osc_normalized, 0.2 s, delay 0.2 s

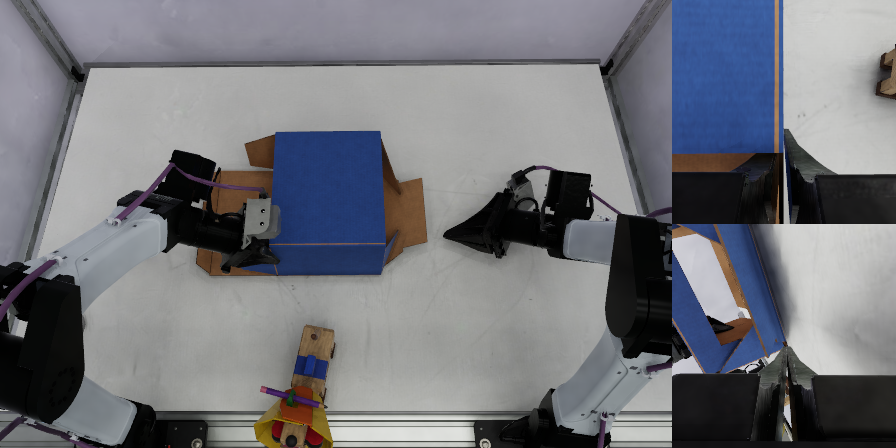R 345 -200 39, 41 79 -47, -27 -39 -88, 0. L 282 108 80, -3 -84 -54, -100 0 5, 3. Camera -25 -3 869, 42 1 -91, 0 -100 -1

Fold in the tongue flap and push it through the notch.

[-0.008, 0.090, -0.013, 0.001, -0.005, 0.006, 1.00, 0.000, -0.004, -0.002, 0.000, 0.000, 0.000, 1.00]
